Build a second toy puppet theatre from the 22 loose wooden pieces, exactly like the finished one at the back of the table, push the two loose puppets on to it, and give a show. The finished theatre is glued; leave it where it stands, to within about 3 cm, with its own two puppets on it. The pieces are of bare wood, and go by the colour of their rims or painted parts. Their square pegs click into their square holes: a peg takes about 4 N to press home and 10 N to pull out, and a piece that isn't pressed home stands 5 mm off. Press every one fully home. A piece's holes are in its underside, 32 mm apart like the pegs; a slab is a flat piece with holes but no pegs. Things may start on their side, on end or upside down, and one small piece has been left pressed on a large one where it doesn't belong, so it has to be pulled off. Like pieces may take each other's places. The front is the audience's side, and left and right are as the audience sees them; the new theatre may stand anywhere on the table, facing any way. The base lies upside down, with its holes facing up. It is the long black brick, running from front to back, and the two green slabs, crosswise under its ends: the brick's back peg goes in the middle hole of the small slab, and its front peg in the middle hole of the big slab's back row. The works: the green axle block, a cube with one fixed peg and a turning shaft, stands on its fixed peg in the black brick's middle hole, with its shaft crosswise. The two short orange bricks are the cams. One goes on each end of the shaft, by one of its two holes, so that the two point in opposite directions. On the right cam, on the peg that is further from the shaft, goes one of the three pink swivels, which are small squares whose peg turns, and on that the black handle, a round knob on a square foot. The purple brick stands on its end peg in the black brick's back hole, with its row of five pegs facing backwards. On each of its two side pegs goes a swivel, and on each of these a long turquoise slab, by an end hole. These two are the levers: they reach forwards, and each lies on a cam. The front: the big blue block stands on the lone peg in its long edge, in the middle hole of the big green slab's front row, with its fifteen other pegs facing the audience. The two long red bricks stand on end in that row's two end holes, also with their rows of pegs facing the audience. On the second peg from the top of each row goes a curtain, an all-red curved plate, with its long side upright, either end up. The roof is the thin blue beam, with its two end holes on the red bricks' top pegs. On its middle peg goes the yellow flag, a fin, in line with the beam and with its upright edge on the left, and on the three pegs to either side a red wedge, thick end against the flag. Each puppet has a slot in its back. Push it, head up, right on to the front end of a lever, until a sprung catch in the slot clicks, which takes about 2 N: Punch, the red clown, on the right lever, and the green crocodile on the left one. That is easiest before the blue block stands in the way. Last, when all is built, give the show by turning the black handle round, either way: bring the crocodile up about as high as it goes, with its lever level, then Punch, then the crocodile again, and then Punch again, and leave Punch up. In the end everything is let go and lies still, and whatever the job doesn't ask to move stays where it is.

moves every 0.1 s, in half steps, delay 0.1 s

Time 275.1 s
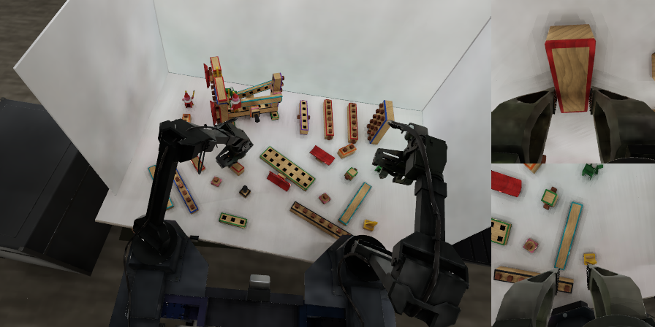C560 R601686344506599515408499539029 L484746393482597518425498434031

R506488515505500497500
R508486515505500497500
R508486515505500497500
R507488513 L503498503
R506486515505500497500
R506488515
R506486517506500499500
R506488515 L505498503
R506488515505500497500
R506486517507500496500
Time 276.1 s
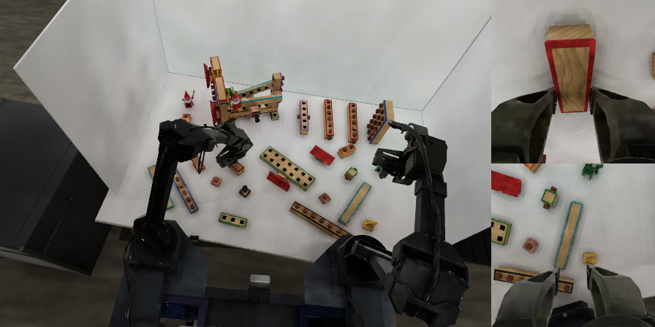C560 R601686344506599515408499539029 L484746393482597518426498433031

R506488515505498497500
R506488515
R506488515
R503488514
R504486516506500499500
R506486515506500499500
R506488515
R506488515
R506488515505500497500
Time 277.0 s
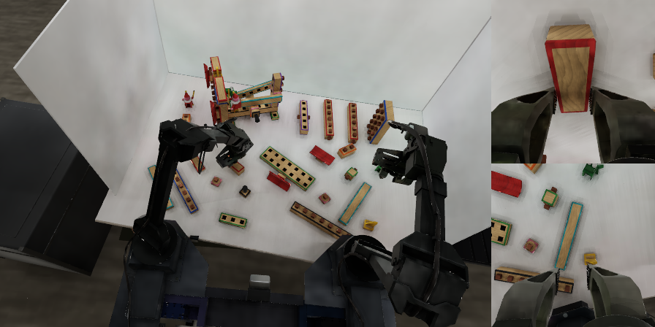C560 R601686344506599515408499539029 L484746393482597518426498433031

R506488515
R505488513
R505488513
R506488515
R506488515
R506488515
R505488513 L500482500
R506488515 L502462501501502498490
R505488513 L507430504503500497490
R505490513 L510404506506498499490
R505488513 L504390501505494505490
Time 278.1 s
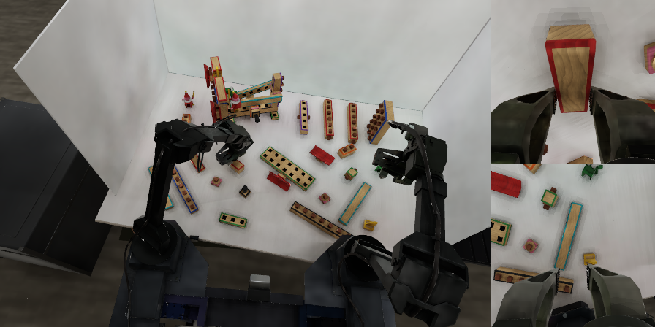C560 R601686344506599515408499539029 L484740393482597517426498433031

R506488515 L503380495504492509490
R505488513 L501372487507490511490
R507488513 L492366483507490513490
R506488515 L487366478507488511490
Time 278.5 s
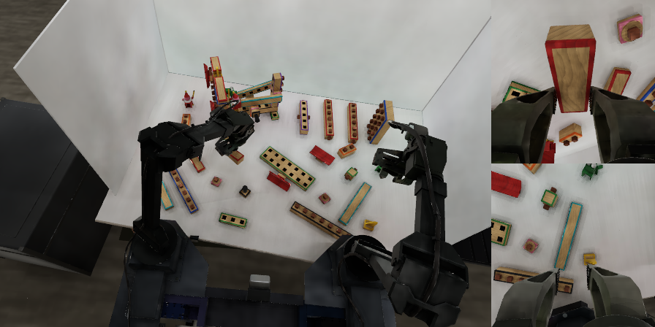C560 R601686344506599515408499539029 L483721392474595517429494430031

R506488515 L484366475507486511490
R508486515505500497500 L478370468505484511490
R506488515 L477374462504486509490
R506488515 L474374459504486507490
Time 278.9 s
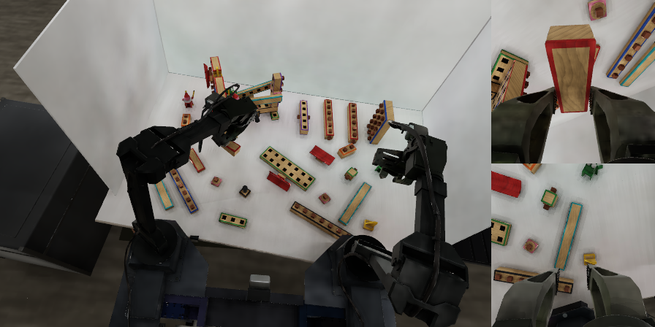C560 R601686344506599515408499539029 L479699387465592516436489424031

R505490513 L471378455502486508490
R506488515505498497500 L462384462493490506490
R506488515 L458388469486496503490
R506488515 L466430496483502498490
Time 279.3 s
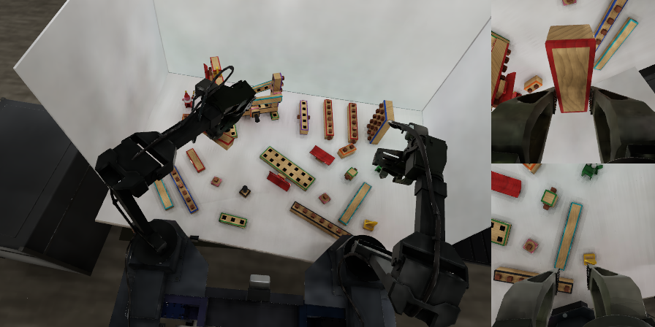C560 R601686344506599515408499539029 L473679379460591511441484421031

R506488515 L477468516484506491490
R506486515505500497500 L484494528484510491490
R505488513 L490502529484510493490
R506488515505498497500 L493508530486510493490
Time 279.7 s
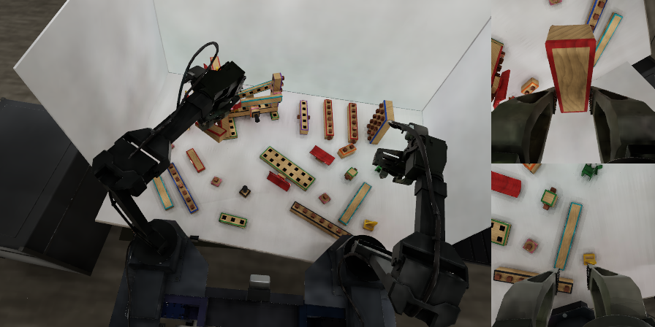C560 R601686344506599515408500539029 L469673381464593503437478426031

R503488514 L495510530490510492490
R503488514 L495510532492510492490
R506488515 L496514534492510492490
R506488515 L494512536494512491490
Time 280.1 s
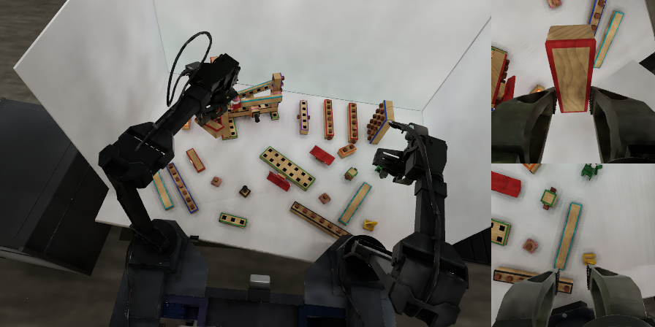C560 R601686344506599515408500539029 L468675386468595498430475433031

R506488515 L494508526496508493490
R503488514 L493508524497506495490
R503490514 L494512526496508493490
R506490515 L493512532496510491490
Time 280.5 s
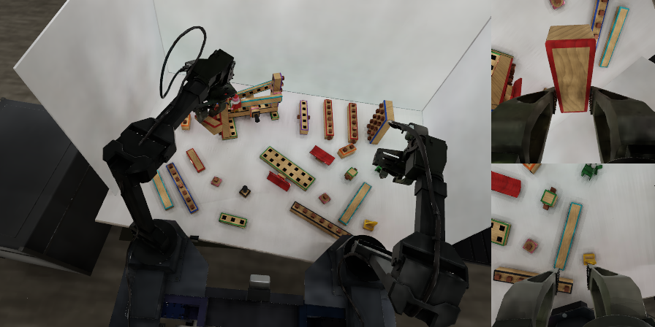C560 R601686344506599515408500539029 L467677390472596496425476438031

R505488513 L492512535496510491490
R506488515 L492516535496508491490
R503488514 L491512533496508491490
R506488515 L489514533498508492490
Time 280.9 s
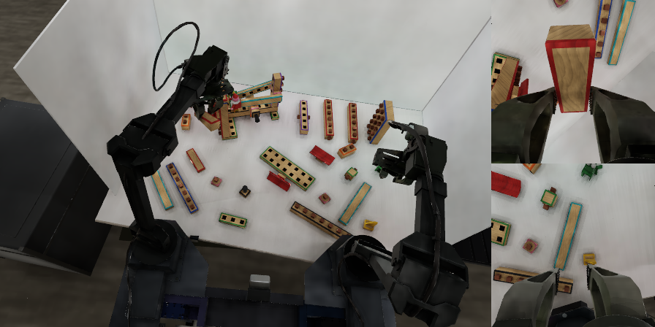C560 R601686344506599515408500539029 L466680396477597494420478444031

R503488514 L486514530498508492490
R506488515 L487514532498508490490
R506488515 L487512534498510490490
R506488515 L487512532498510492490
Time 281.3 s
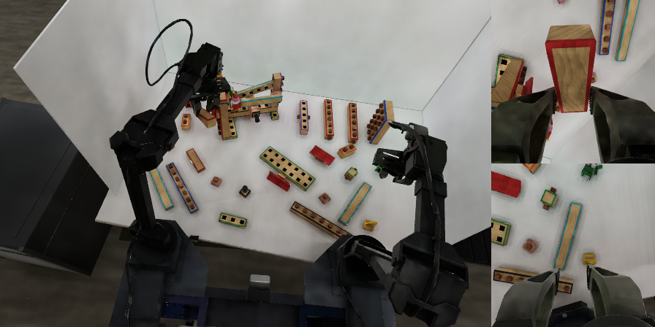C560 R601686344506599515408500539029 L464682400481598493415480450031

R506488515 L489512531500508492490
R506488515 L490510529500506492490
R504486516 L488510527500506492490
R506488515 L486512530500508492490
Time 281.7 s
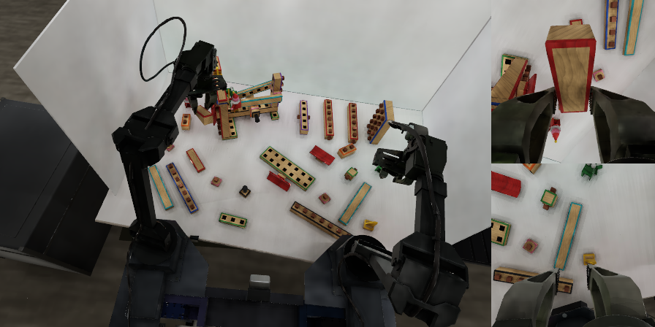C560 R601686344506599515408500539029 L462685405485599492412483456031

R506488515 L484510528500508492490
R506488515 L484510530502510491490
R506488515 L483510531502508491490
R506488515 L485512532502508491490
